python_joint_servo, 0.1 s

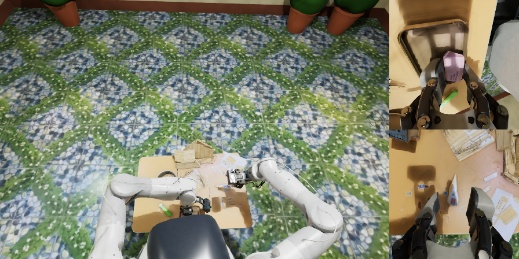R joints 11 -31 -43 -88 -48 -52 -10, 401 -212 123, -3 68 -73, 100 8 4, 44. L joints 17 -83 24 -84 2 -19 -64, 237 8 20, -34 1 -94, -94 3 34, 29. Camera 72 -11 1275, 49 -1 -87, 1 -100 2
right.servo_j([0.190, -0.540, -0.754, -1.537, -0.831, -0.901, -0.179])
right.gripper.move(0.044)
left.servo_j([0.296, -1.443, 0.418, -1.471, 0.026, -0.330, -1.111])
left.gripper.move(0.029)

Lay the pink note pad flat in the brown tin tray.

right.servo_j([0.200, -0.559, -0.762, -1.546, -0.805, -0.897, -0.118])
left.servo_j([0.290, -1.436, 0.417, -1.488, 0.024, -0.322, -1.114])
left.gripper.move(0.044)
